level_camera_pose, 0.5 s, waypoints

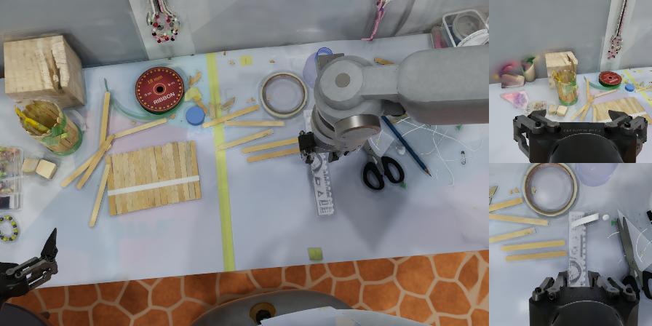R 133 980 295, 0 100 0, 99 0 11, 33. L -324 822 147, 5 57 82, 100 0 -6, 102. Camera 1004, 0 96 28, 100 0 0
R533745324500600500599500511033 L419706287505557582600500494102

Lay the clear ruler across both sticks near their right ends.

R532744324500600500599500512024
